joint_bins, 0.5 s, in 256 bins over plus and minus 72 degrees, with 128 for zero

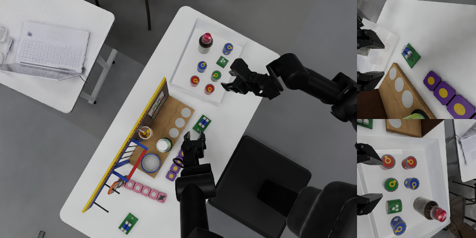R joints -3 -36 -3 -113 -83 69 -51, 462 -334 139, 58 -7 -82, -11 -99 0, 54. L joints -106 7 -148 -88 -54 -1 8, 472 -56 137, 18 -59 -79, 83 52 -20, 44. Camera 523 4 1151, 4 -8 -100, -88 -48 0

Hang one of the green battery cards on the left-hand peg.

128 126 130 128 126 125 128 129 149 118 138 161 68 126 157 106
